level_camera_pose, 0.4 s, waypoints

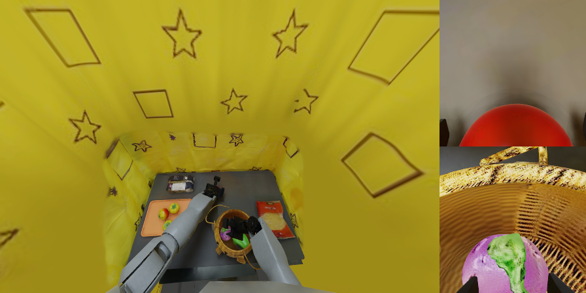R 53 882 173, -59 80 7, 14 1 99, 44. L -19 943 455, 21 76 61, 94 0 -33, 86. Base. Camera 985, 0 73 69, 100 0 0
R513721293441580507514501599044 L495736364521576561594500467086 B500500500

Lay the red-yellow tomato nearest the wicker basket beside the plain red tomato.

R514715294441580507514501599044 L498728361523575562594500466088
